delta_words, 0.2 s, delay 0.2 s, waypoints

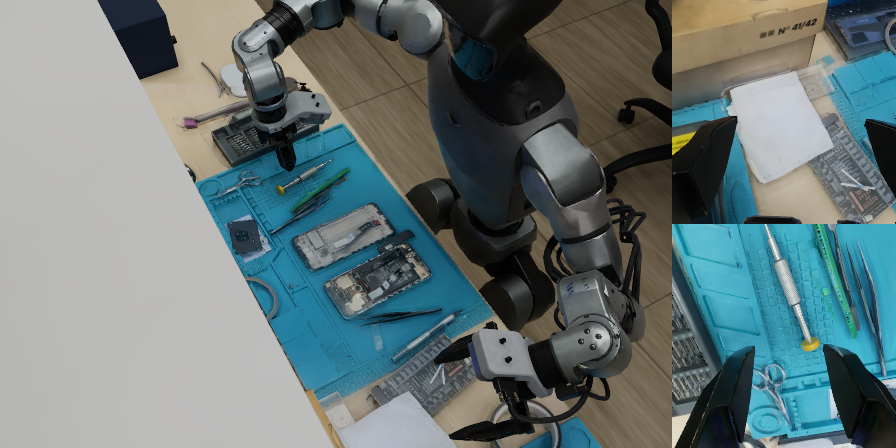R -86 790 716, 12 99 4, 31 0 -95, 43. L 130 698 270, -80 59 -6, -10 -3 99, 82. Camera 857, 0 81 59, 100 0 0

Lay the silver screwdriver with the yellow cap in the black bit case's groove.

R right 4 down 13 near 5 tipnear 3 ccw 21 tipleft 6 close 1
